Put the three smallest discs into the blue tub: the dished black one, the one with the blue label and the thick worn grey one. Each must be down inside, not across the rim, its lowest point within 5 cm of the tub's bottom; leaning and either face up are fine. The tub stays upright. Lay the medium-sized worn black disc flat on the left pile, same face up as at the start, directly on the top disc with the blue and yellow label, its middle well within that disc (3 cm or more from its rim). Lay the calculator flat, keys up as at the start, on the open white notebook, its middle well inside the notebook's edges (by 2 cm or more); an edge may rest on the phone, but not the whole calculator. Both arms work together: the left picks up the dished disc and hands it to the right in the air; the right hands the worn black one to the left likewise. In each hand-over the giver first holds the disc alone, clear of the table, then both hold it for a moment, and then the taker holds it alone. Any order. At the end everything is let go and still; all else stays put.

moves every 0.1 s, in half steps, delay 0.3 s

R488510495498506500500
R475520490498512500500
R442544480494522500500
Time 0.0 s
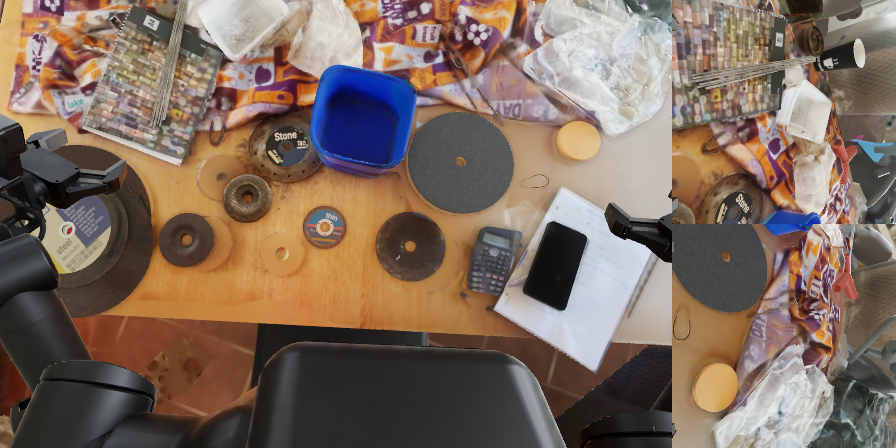C580 R623661294477560577596502527107e595645181 L409660316537559572588502453107e420650205

R422564472492534501500
R397574468490536503493
R393576466490538503493e378496453
R391574466490540503492e415474438
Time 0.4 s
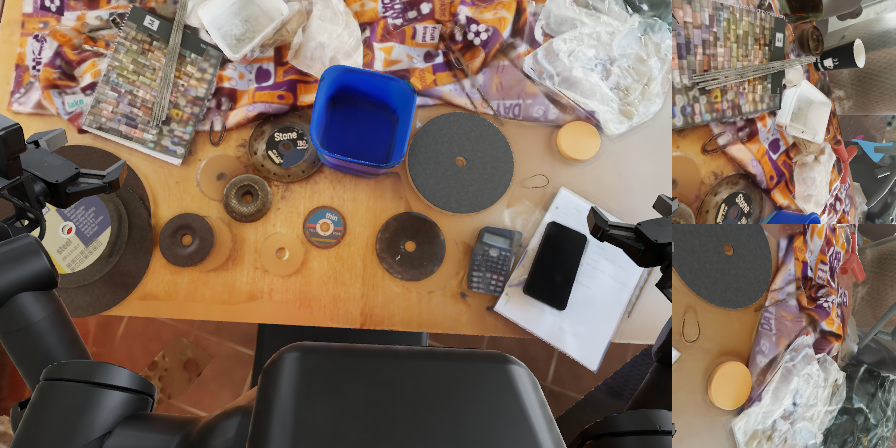C580 R618667291489562577599501513107e586647178 L409660316537559572588502453107e420650205

R393578460490538503500
R403580461490534501500
R409586463488530505500
R438584477492518505500
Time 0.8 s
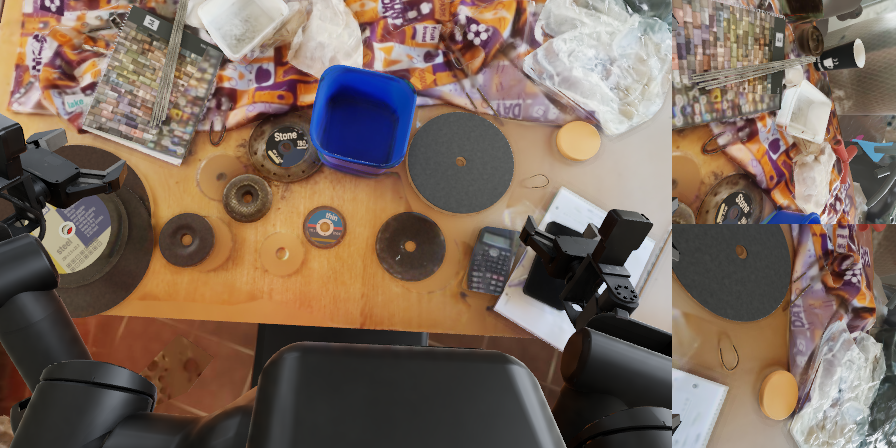C580 R599682285513567573598500483099e565647169 L409660316537559572588502453107e420650205

R463580487496508502500e513494491
R485562493e530498496
R494546494
R498520498
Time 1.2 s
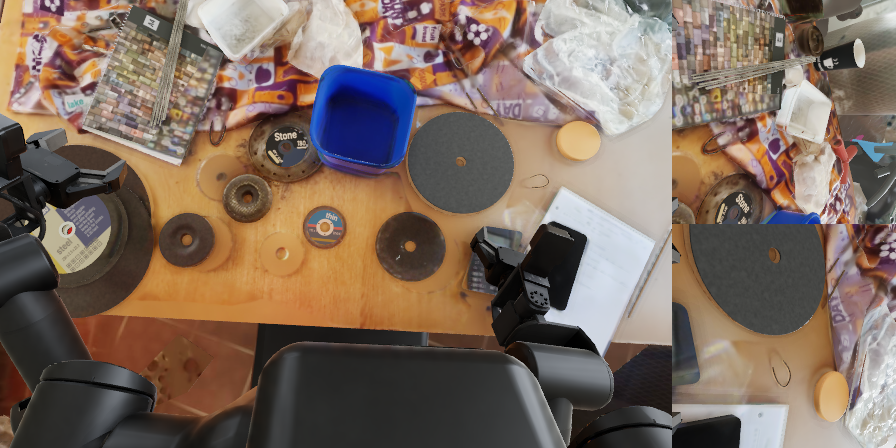C580 R586697280525570567593500464098e561642162 L409660316537559572588502453107e420650205

R498506500e510500501
Re510500501
hold
hold
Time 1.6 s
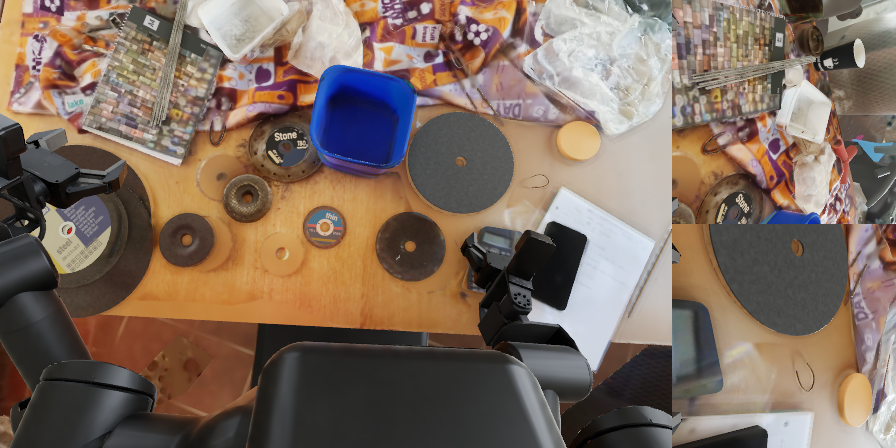C580 R585705279526571566593500464098e565642162 L409660316537559572588502453107e420650205

hold
R504510506
R511520509
R509522507500502500487e535506509
R504518506500502500487e543502507
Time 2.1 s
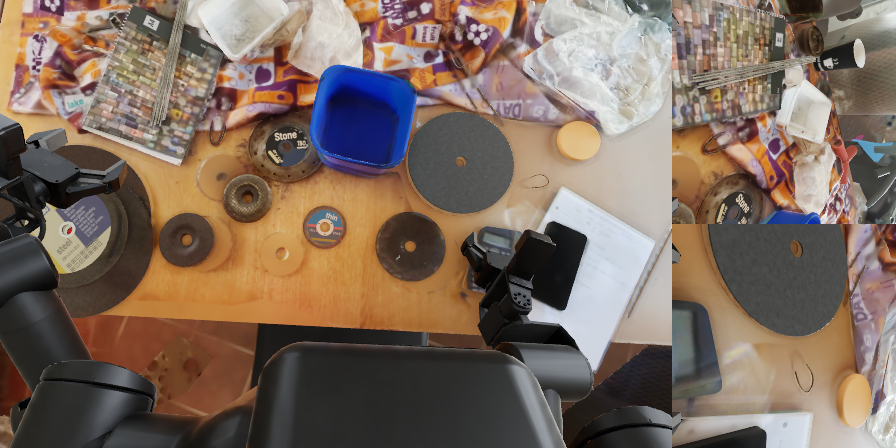C580 R585705279526571566593500464098e566642162 L409660316537559572588502453107e420650205

R498514504500498500486
R496508502500500500493
R498502500500500500465e534496503
R500500502500500500467e546494502
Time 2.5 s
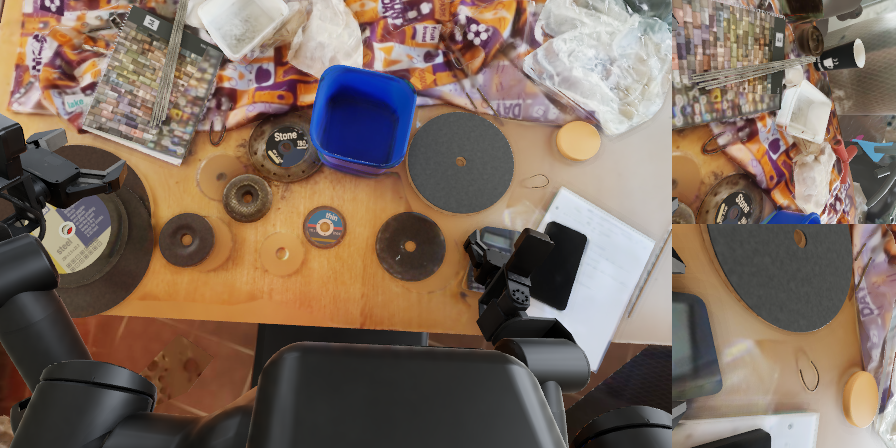C580 R586709280526571565593500463086e571642164 L409660316537559572588502453107e420650205

R502500502500498498476
R498502500500498500483
R498502498500500500483
R500502498500500500483
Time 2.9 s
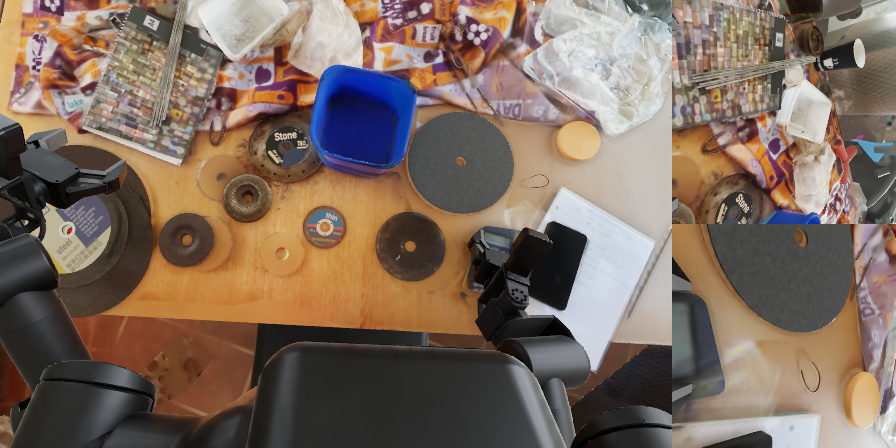C580 R586709281526571566593500463067e576642164 L409660316537559572588502453107e420650205

R500502498
R498482500
R496462500
R510434501
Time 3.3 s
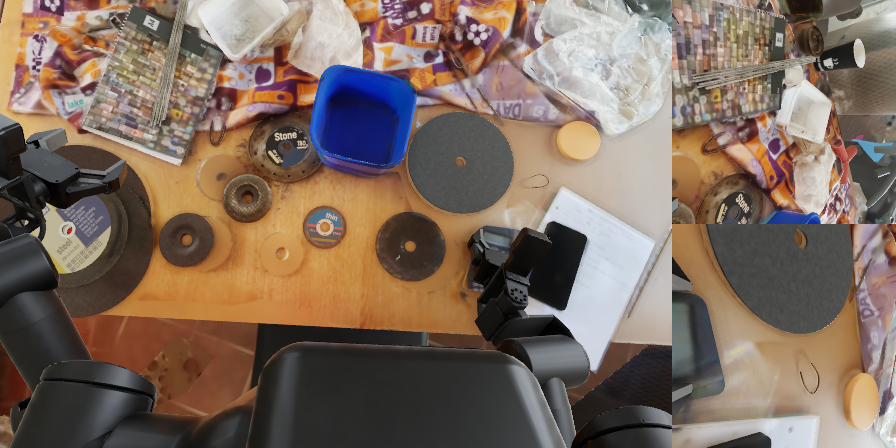C580 R586709281526571566593500463067e577642164 L409660316537559572588502453107e420650205

R524422498e539482491
R571446487502504498490e555470484
R610478474500506498490
R635498462498508496490
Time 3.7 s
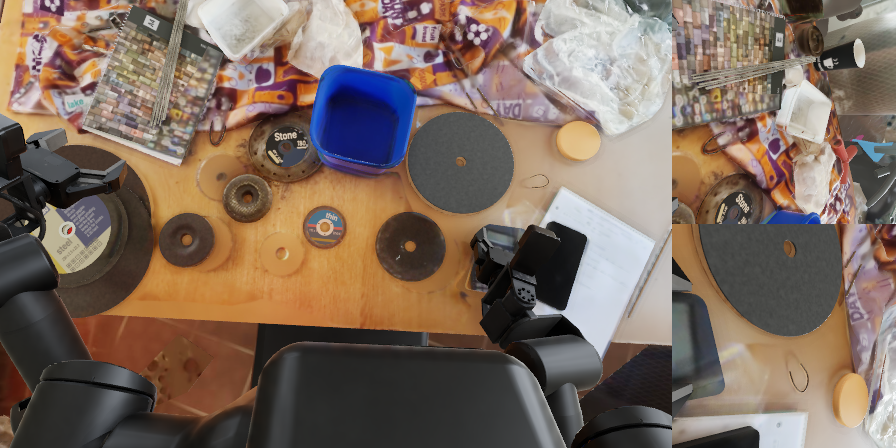C580 R586701280525571565593501463067e579640163 L409660316537559572588502453107e420650205

R641498461500508496490
R643498461500508498490
R643498459500510498490
R637498461500510496490
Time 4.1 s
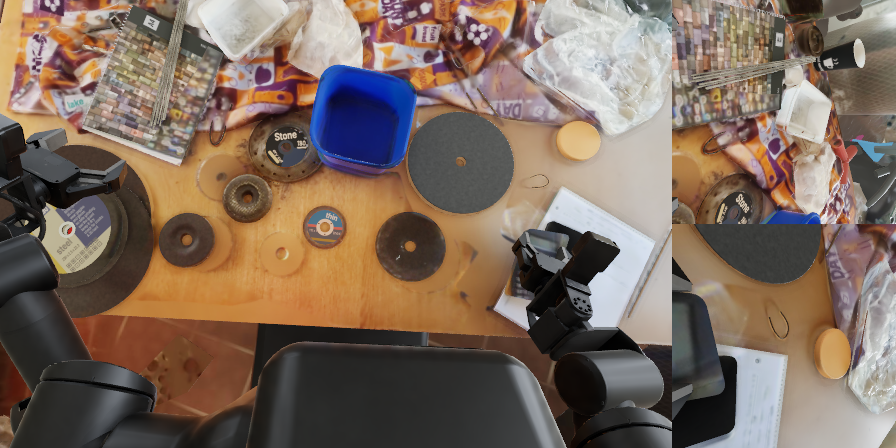C580 R606696276527571565592501460067e588634159 L409660316537559572588502453107e420650205

R628502464498508496490
R588518475
R553532486
R518538495e491518511
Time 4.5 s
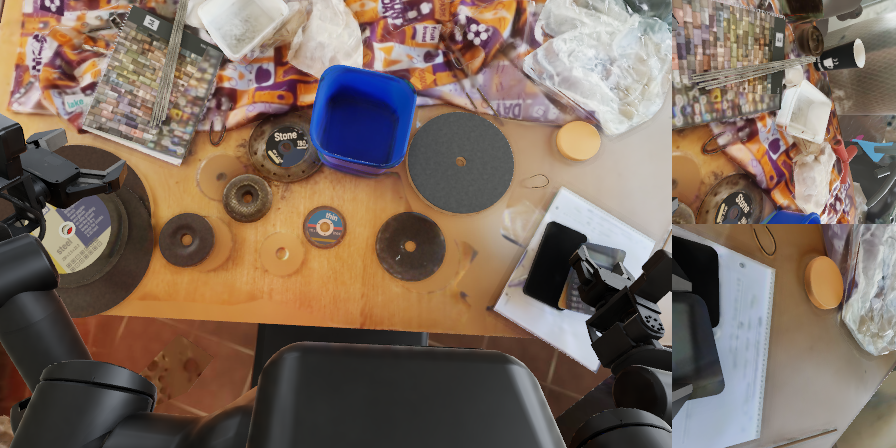C580 R632697269531571563590501455067e593629157 L409660316537559572588502453107e420650205

R504532502e489520511
R502518500502502502530
R510506495502502500530
R508500495500500500524
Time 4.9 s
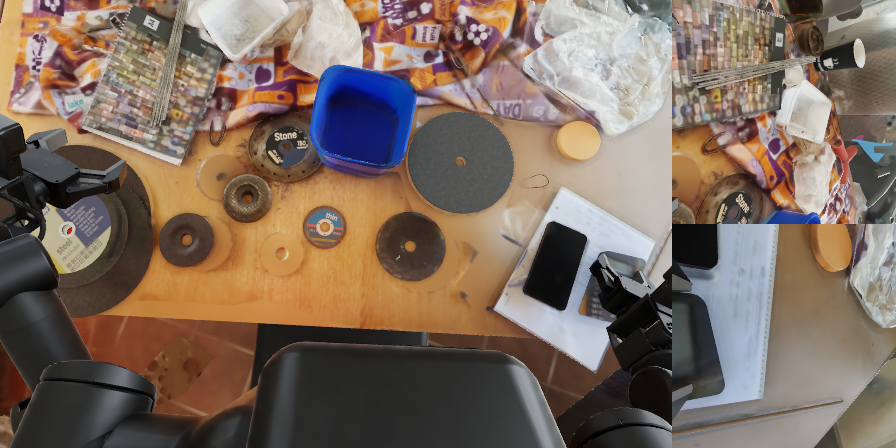C580 R642703266533571562589499454067e595629159 L409660316537559572588502453107e420650205

R506498498500500500508
hold
hold
hold
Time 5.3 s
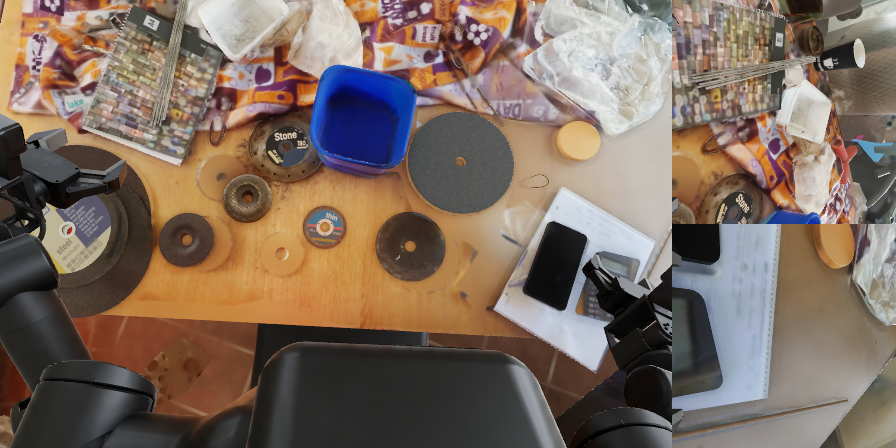C580 R643704266533571563589500454095e594630159 L409660316537559572588502453107e420650205

R502482498 L510508497500510506500
R500462498 L521516492499522512500
R485432507505488490490 L531528486497532518500
R471414512508476479490 L535532483498536522500
R445432518516460467487 L543538481498544524500
R428456524521448458492 L549542480496550528500
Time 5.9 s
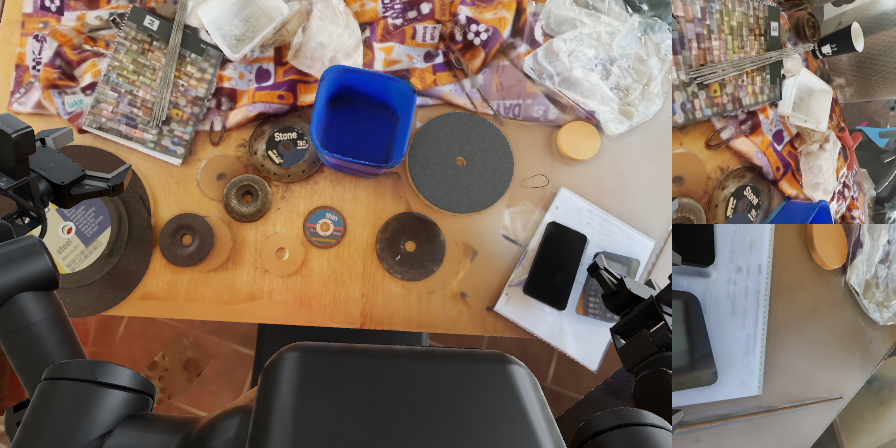C580 R642699266533570563589499455095e594628157 L412662316540561568583508444107e417649203

R409484521519444460490 L550546478496550530500
R413488521519444458493 L552544478496552530500
R415488522519444456491e508498503 L552544476496552528500
R415488522519444458494e515506513 L550542478496552528500
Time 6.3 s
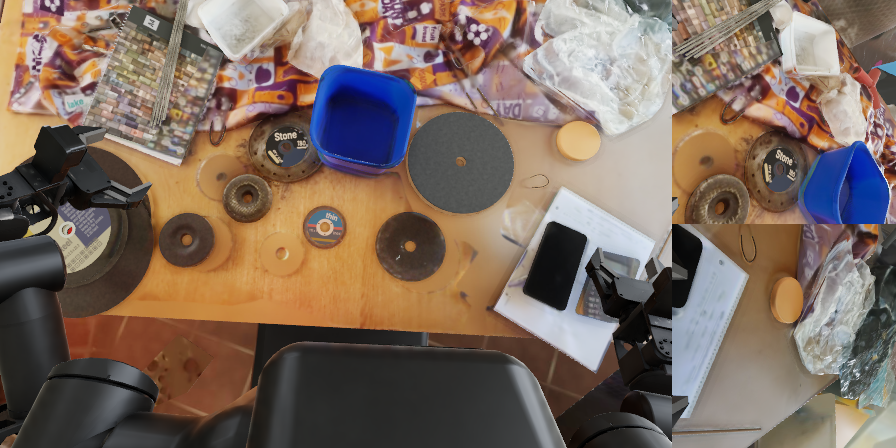C580 R632685271527552581596479482081e595621151 L420668313547570554558521421107e410643201

R420484526521446458491 L550544476496552530500
R422482528523444456494 L550542478498552530500
R422482528523444456491 L551540480498552528500
R422480530523446456494 L551540480498552528500
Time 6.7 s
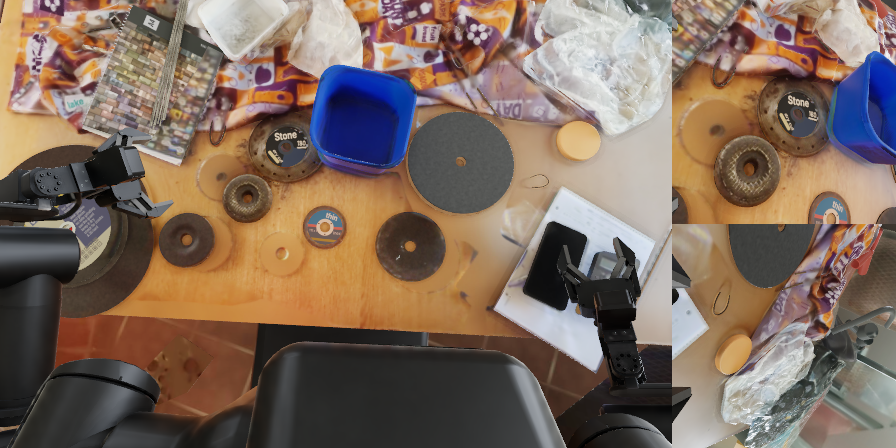C580 R614681276505533594585449514071e598620153 L431676309548581535520529406107e401637204

R422478530523446456491 L549538482498552530500
R422476530523444456493 L551538482498552530500
R424476530523444456491 L551538482498552530500
R424474532525444456494 L551538482498552528500
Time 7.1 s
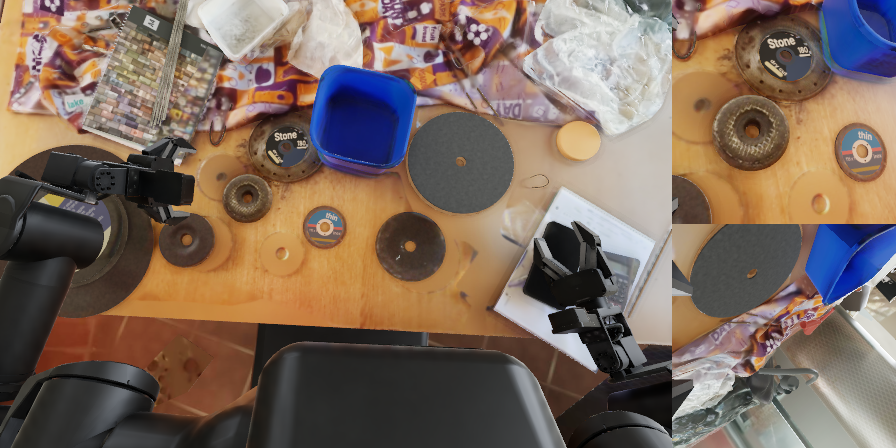C580 R598677281475521594554422532061e606621160 L440684305539590518479528406107e394631213

R424474532525444456491 L551536484498552528500
R424472532525444456493 L551536486500552528500
R434474527521452462493 L553540486500552528500
R444478522518462471500 L551546486500550528500
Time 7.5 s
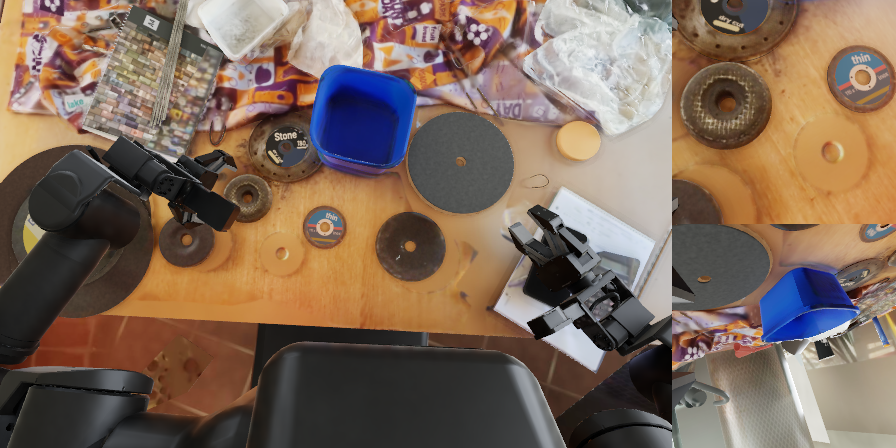C580 R582674285445520581511406532051e616621172 L450692301523597505442518421107e393630226

R453484518514470477495 L539558491499536518500
R459484515512472479500 L528568496499522510500
R479490510507484487500 L510556497498510506500
R492494505502496496500 L506540498e507502512
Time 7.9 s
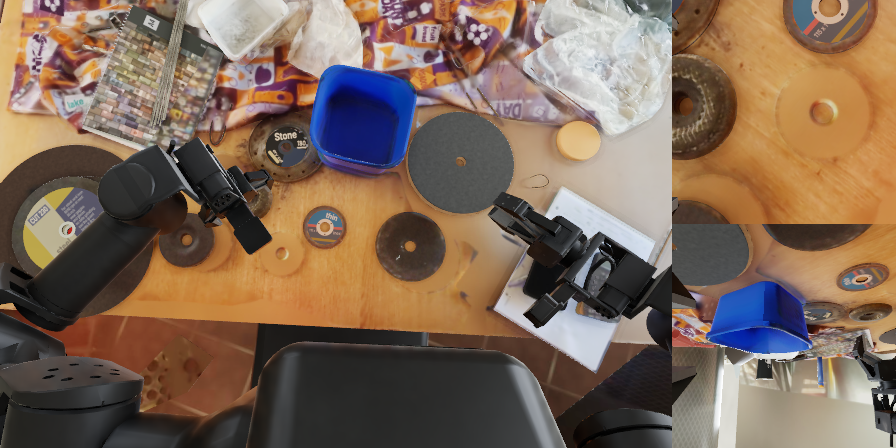C580 R570670290428527564479404517043e624620184 L459701298504600501416504446107e400635236

L500520502e499496508
L496506500
hold
hold
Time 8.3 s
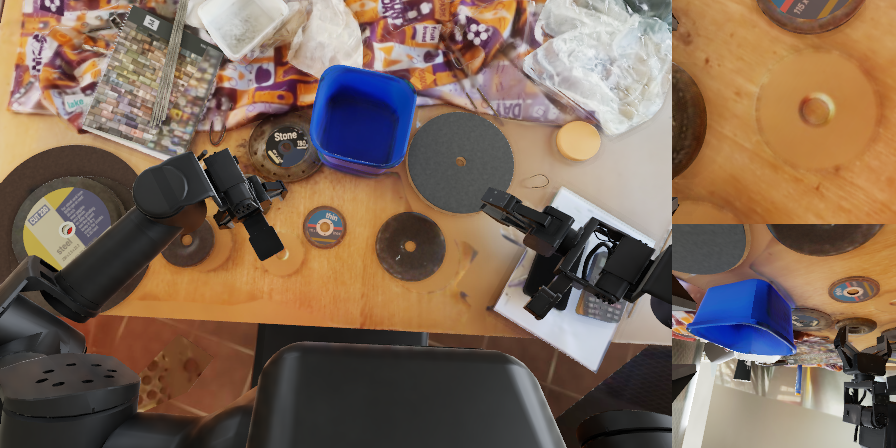C580 R566669291425530558471405511040e626619189 L462710297501600500412501452107e404638239

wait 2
L498512500
L494526498
L494536496
L498538496
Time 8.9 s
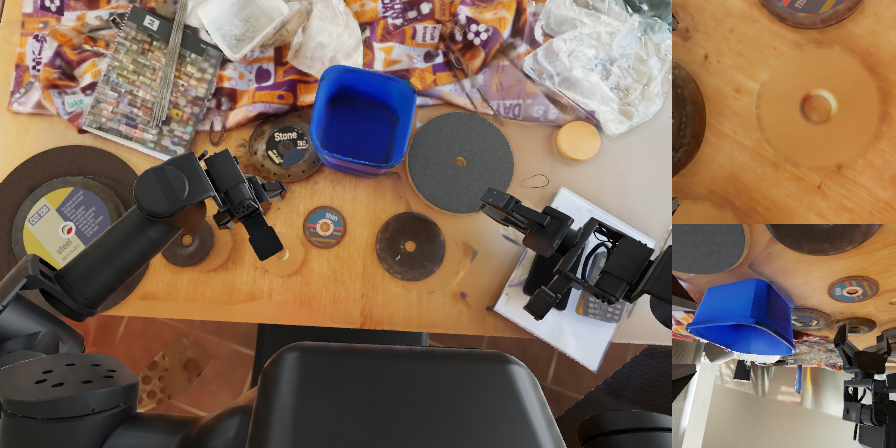C580 R566669291425530558471405512040e626619189 L461711298500600500412500452107e404638240

L494526504
L489512517
L491502517500498500481
L499500508500498500481
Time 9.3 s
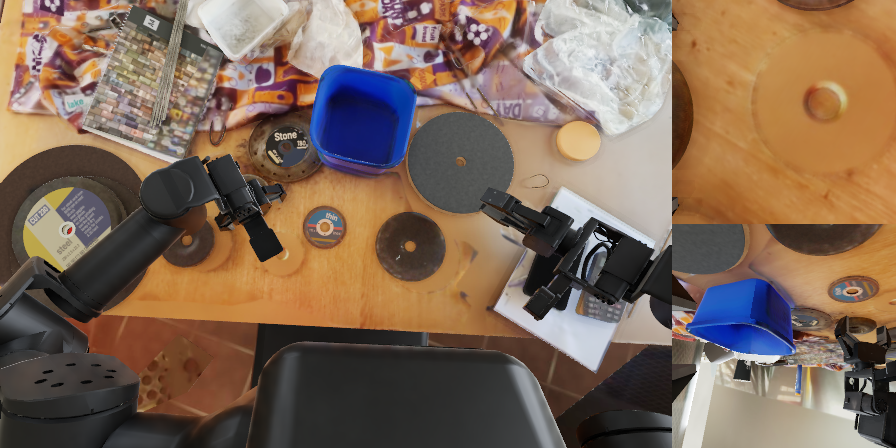C580 R566669291425530558471405512040e626619189 L460717298500600500412500452107e404639240

L500500500500500500485
L500500500500500500485
L500500500500500500485
hold
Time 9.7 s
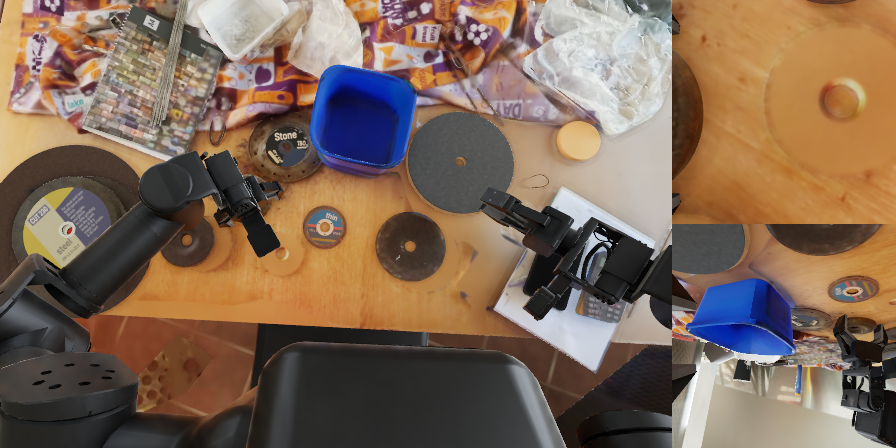C580 R566669291425530558471405512040e626619189 L459718300500600500412500452104e405639241

L500482500
L500464500
L523430518506496496490
L545406533509492491490
L570394549513490487490
L579396558517488485490
L591406563517488485490
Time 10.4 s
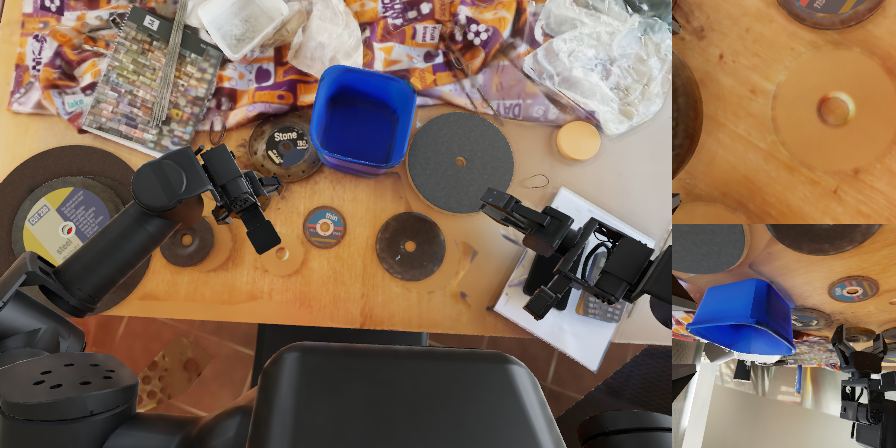C580 R566669291425530558471405511040e626619189 L461709301501600501413502450104e404638241

L591416565515488487490
L604432570511492487490e565508567
L608444572509494489490e572500577
L610464576508496495490
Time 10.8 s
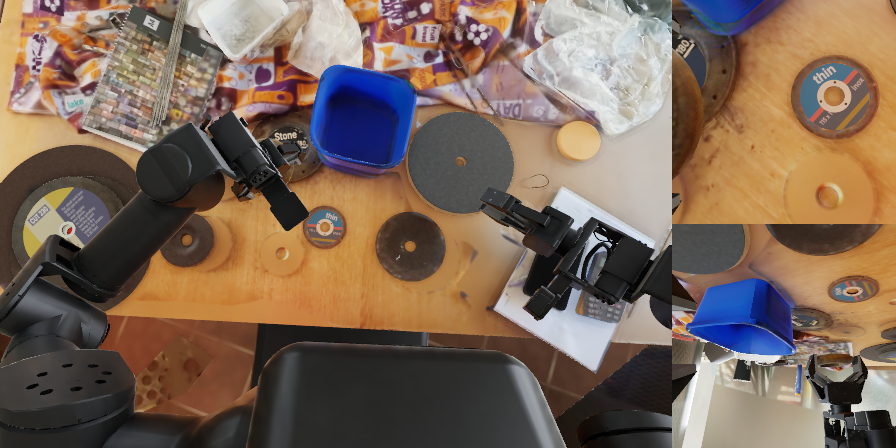C580 R566669291425530558471405511040e626619189 L477690312509599511419514443104e411641247

L614476578506496496490
L614490574504496496490
L610494574506498498490
L580532556e566472549
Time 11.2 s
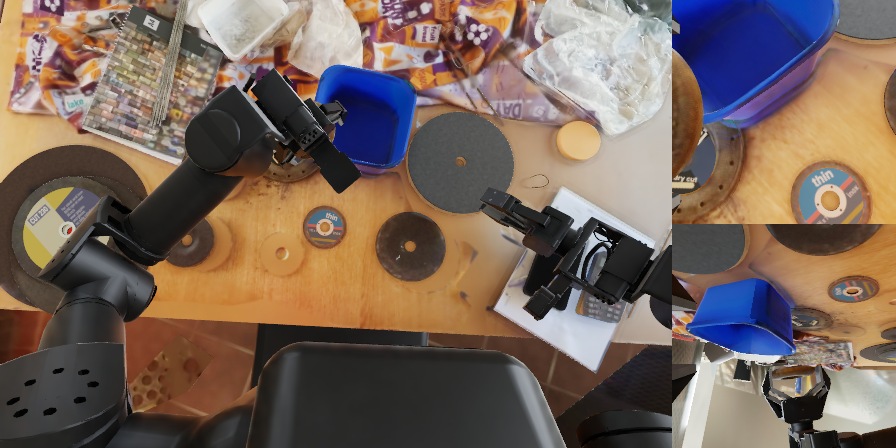C580 R566669291425530558471405511040e626619189 L498681326515597517423522441104e427642260

L553566538502500498490e544478531
L517596519
L510602505
L502598500
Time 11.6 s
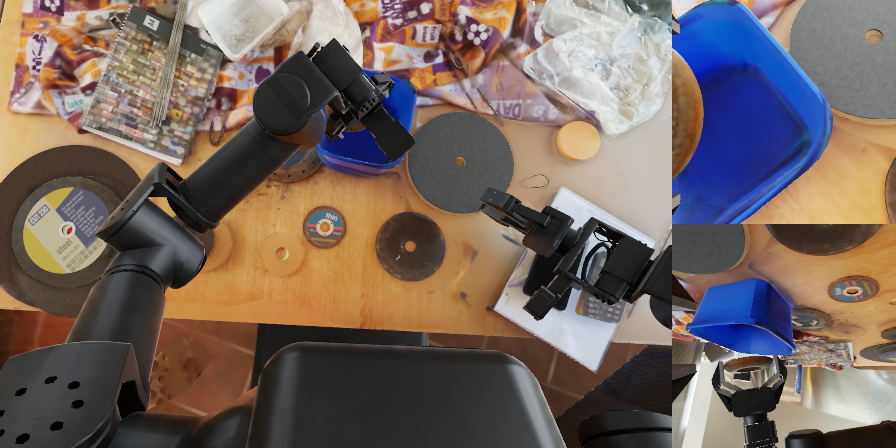C580 R566669291425530558471405511040e626619189 L517685339517596521424526440104e444639270

L502594498
L502566498
L500544496
L502518500500500502514e501492510
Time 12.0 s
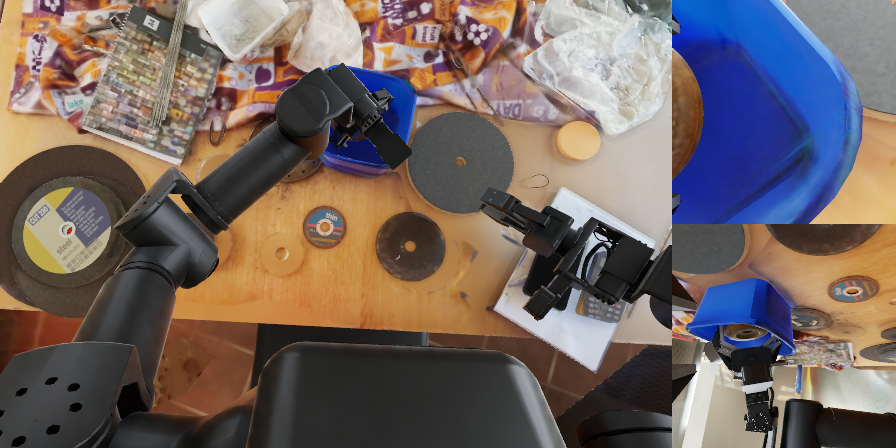C580 R566668291425530558471405511040e626619189 L519704341517596521425526440104e449639271

L502506498e495490512
L500496504
L500498504
L500500500
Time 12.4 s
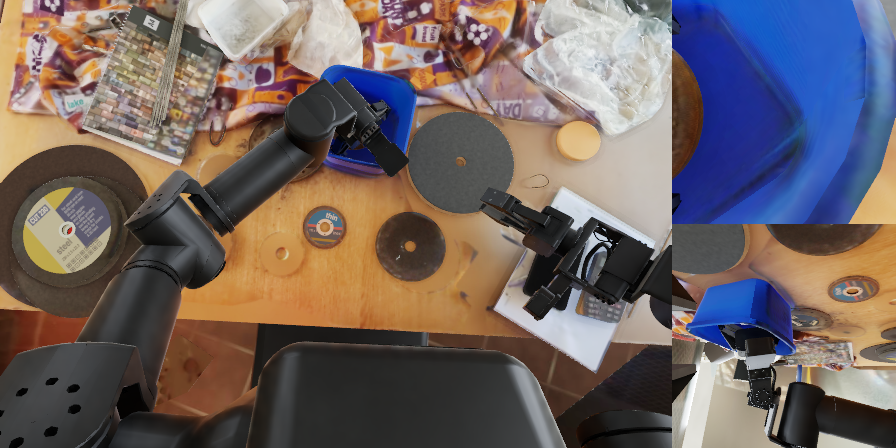C580 R566668291425530558471405511040e626619189 L519712340516597520425525439104e451639271

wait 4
L500480498
L498458496
L498420496
L496394494
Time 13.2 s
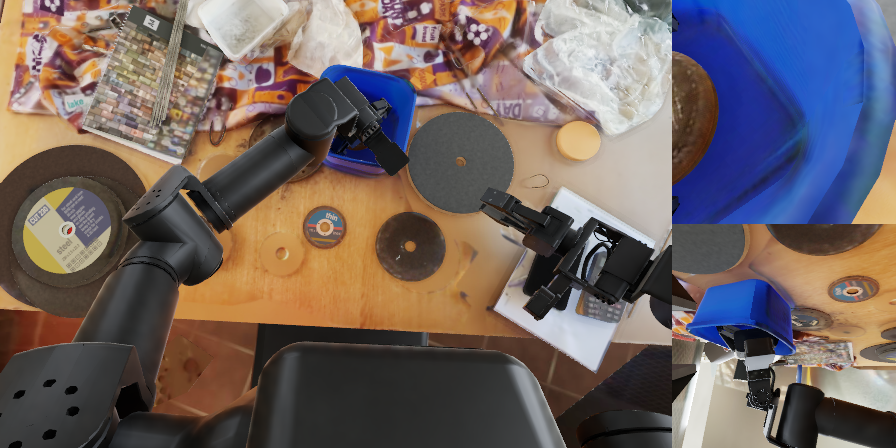C580 R566668291425530558471405511040e626619189 L519711340516597520424525440106e450638272

L493384483
L488386473500502498500
L471428432494504502500e443498490
L458466397490506507500e434508473
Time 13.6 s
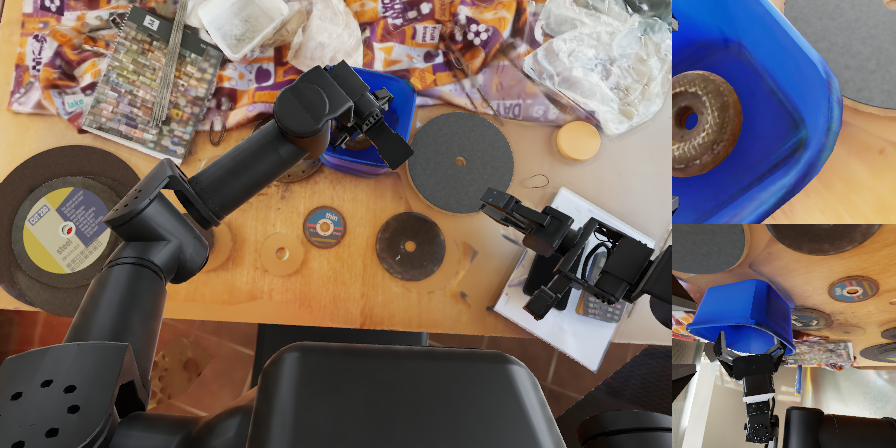C580 R566668291425530558471405511040e626619189 L518695338515597520424524440106e444637272

L450506371487508511500
L452522367487508511500
L452550373487508511500
L457568379487510511500e448508456
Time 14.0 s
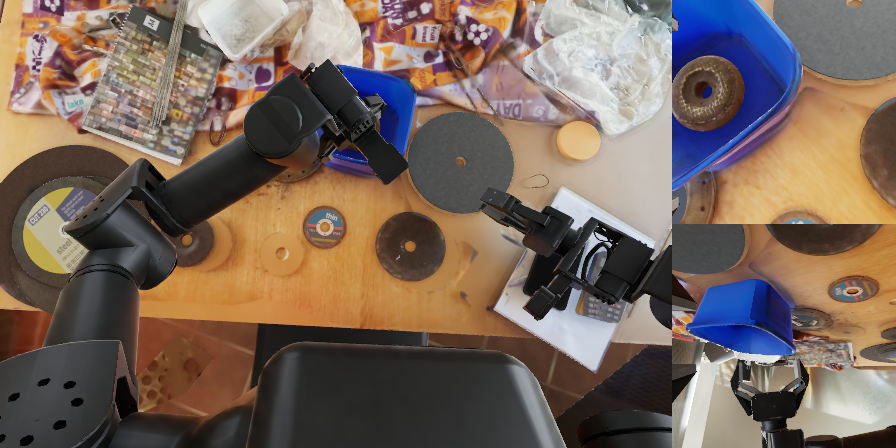C580 R566668291425530558471405511040e626619189 L511682324512598515422519440106e433637269

L462588395485508511500e461506465
L467596412487508511500
L477596442491504509500
L485592463494502506500
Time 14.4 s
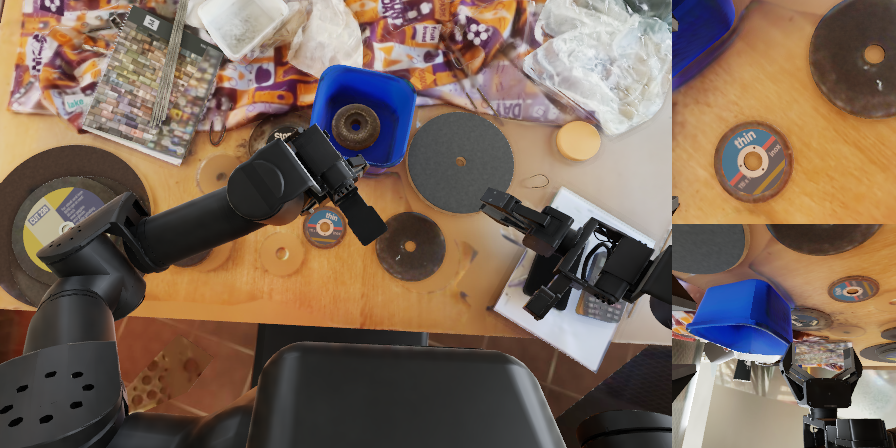C580 R566668291425530558471405511040e626619189 L502692300505600506418507444106e423641259

L495570484
L499552490
L500526498
L498510496
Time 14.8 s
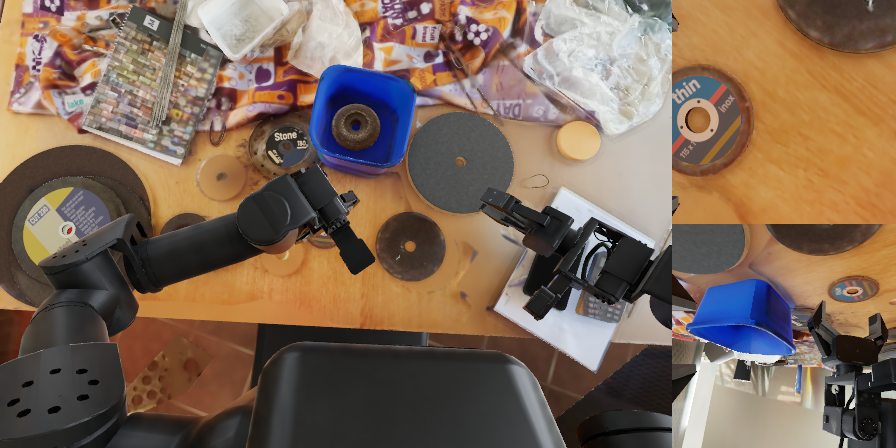C580 R566668291425530558471405511040e626619189 L498710290501600501416501446106e421643254

hold
hold
L502508498
L502516494
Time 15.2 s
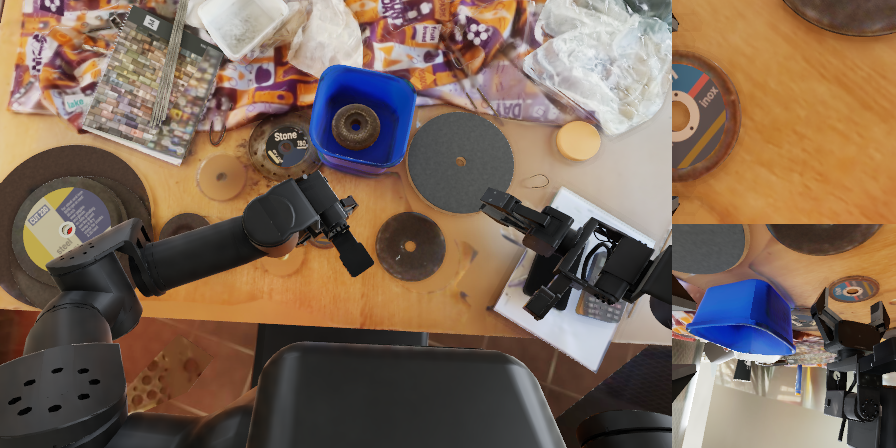C580 R566668291425530558471405511040e626619189 L498714289500600500416500446106e422644254

L500518494
L500518496
L500506498500500500470
L502494498500500500470
L502492498500500500477
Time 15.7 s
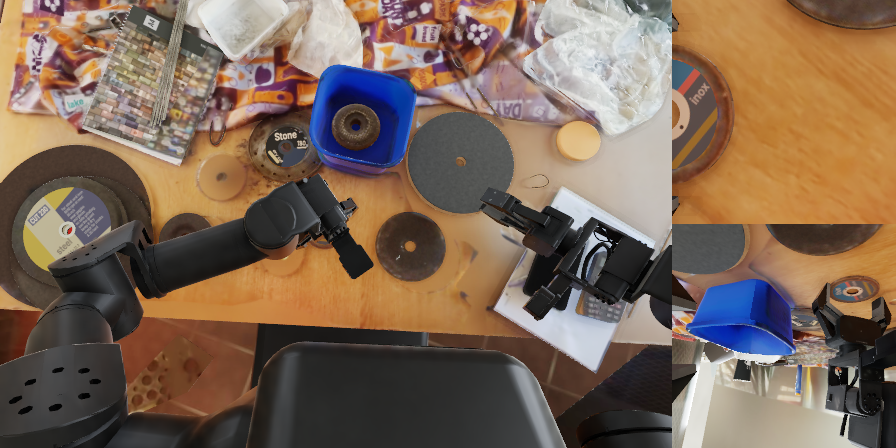C580 R566668291425530558471405511040e626619189 L498717289500600500416500446106e422644253

L498500498500500500484
L498482500500500500484
L500466500500500500484
L502460502
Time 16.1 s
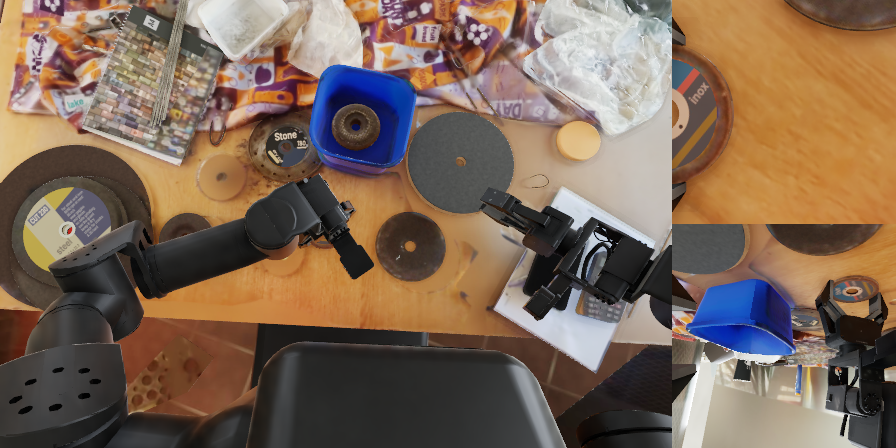C580 R566668291425530558471405511040e626619189 L498716289500600500416500446093e422644253

L502462506
L500478506e493488515
L500490506e495490512
L498498504
